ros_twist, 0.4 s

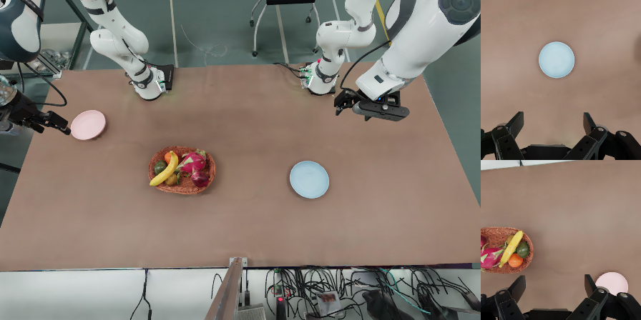R 528 -581 461, 4 -4 -100, -9 -100 4, 85. L 502 396 468, -3 -2 -100, -21 -98 3, 85. Camera 864 45 1050, -35 -2 -94, 2 100 -3

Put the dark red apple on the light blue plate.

right_twist: {linear: {x: 0.000, y: 0.000, z: 0.000}, angular: {x: 0.00, y: 0.00, z: 0.00}}
right_gripper: {position: 0.085}
left_twist: {linear: {x: 0.014, y: -0.124, z: -0.070}, angular: {x: -0.13, y: -0.14, z: -0.37}}
left_gripper: {position: 0.085}
